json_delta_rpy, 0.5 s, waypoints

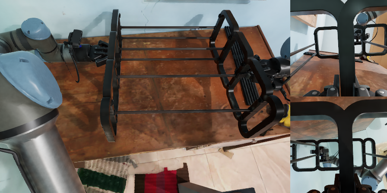R 479 -367 189, 3 98 -19, -97 7 22, 20. L 658 73 115, -10 -99 3, -98 10 17, 20. Camera 207 42 728, 37 -9 -93, -12 -99 5

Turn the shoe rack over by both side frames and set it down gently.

{"right": {"position": {"x": 1.3, "y": -3.2, "z": -23.7}, "rotation": {"roll": -0.6, "pitch": -5.0, "yaw": 0.1}, "grip": 0.00}, "left": {"position": {"x": 5.5, "y": -3.8, "z": -11.1}, "rotation": {"roll": -0.4, "pitch": -5.5, "yaw": 0.3}, "grip": 0.00}}
